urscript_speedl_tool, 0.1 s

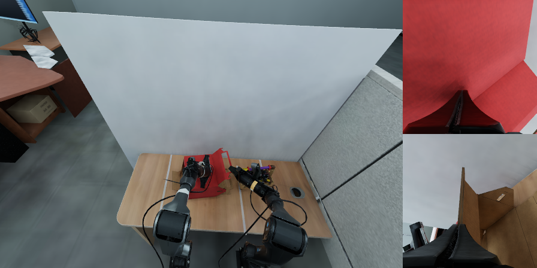R 178 733 456, -61 23 76, 40 92 5, 2. L 67 784 471, 40 78 48, 13 -57 81, 0. Camera 924, 2 72 69, 100 -3 0

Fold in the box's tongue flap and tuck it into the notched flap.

speedl(in_tool([-0.001, 0.000, -0.004, 0.00, 0.00, 0.00]), a=5) # right
rq_move(255) # right
speedl(in_tool([0.000, 0.000, 0.000, -0.03, -0.01, 0.01]), a=5) # left
rq_move(255) # left
